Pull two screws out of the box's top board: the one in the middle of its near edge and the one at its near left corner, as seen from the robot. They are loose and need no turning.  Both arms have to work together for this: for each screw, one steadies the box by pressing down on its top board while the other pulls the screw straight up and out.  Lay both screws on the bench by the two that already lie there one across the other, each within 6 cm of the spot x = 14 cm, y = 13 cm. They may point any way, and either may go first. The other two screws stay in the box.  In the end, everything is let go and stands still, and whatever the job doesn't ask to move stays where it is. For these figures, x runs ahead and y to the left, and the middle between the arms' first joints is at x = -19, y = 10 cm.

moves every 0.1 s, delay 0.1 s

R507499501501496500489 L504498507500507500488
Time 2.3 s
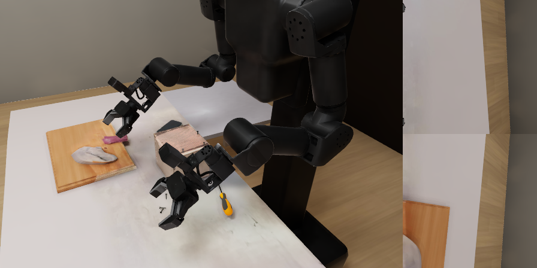C532 R413648482435559451441501580107e520613552 L464650387423559475469500595107e582614433

R514498503502493499489 L508496514500514499488
R522497505503489499474 L512495516499518498479
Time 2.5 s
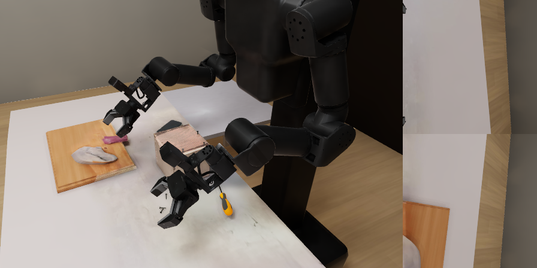C532 R415647483437559450438500578102e520612554 L465649389422559481475499597101e584613431

R527496505503487499479e494488540 L512495517499518498485e525487464
R529496507504486498469e492485543 L513495517498518499478e523485464
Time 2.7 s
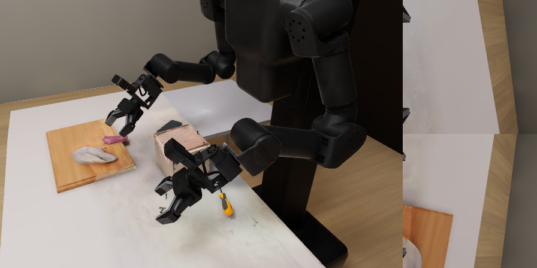C532 R419646483442560446432500573087e519611559 L467648393421560491488499599089e588611425

R528497508505486499479 L513495517498519499485
R529497506503486499469 L513496518499519498478
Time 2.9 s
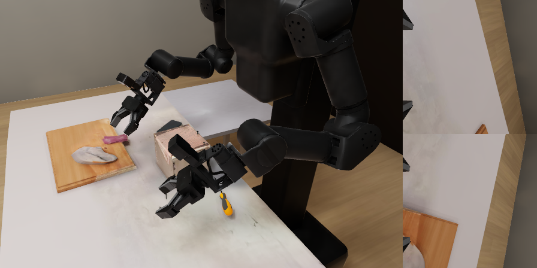C532 R425645485448562442425498566069e518608568 L469646396420560500501501600077e593608418

R530498506503485498479 L512495517499518498485
R529498507504486498469 L512495518499518498478
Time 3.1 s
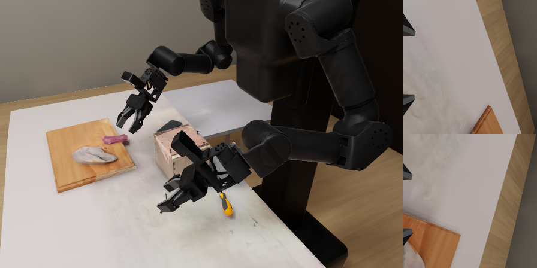C532 R431645486455564438418498558051e518605574 L472645399422561511515501599064e596605412

R527497508504486499479 L513496518499518498485
R528498507503486499475 L513496517499518499483
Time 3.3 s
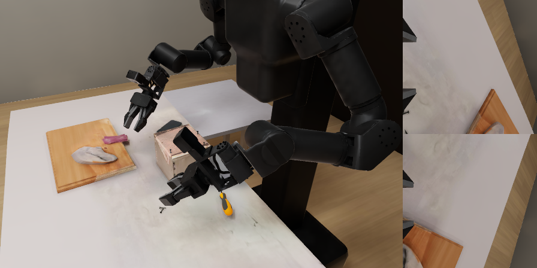C532 R436644487462566436413498549034e517602579 L474644403424562520527501596052e597602407

R528498508503486499485 L512496518499519499490
R529499507504486499488 L513496518499519498492
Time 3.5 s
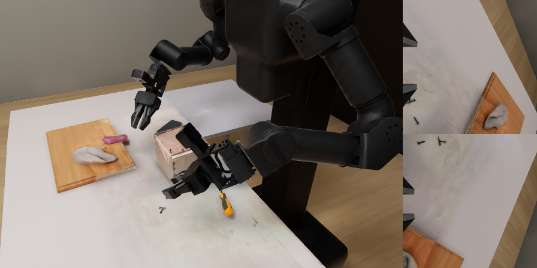C532 R442644488469568433408497540020e516598584 L477643407428563530540502592042e599599402

R528499508504486499495 L512496516499518498500
R529499507503486499500 L511495516499518499495
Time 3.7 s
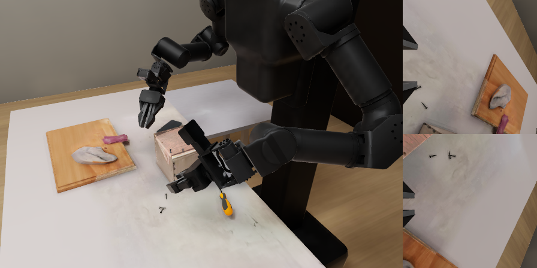C532 R448644489476570432405497531013e515594589 L479642411434564539552502585038e599596398

R528500508504486499500 L512495516499518499500
R528500508504486499500 L512495516499518498494
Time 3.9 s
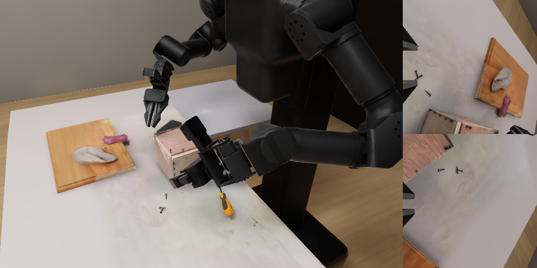C532 R453643491484571432402498521012e513590593 L482641414440564548563501578035e599593394

R526500507503487499500 L510495514499517498500
R518501505502492499500 L506497508499511499500
